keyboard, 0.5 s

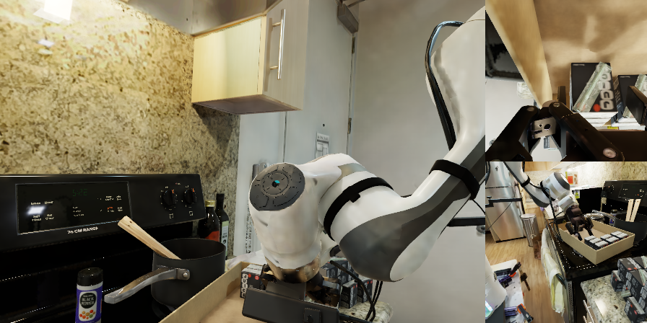R 135 267 580, 27 70 66, -92 -1 39, 64. Camera 325, 0 0 100, 100 -5 0

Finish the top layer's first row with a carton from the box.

> d5 f3 w11 x1
